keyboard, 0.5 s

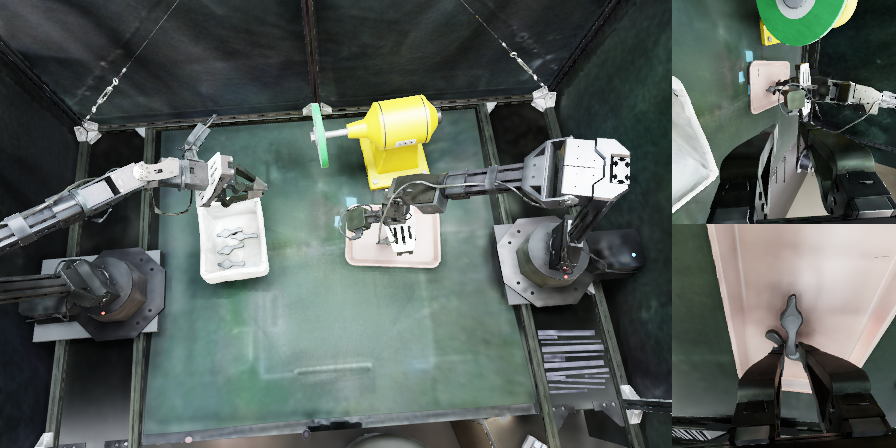R 140 1022 313, 12 99 -11, -8 12 99, 14. L -159 829 354, 84 53 12, 52 -85 11, 22. Camera 1044, -1 95 32, 100 1 0

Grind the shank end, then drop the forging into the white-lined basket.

R> a22 r46 w18 q1 j3 x14 L> d27 f8 w32 i1 l5
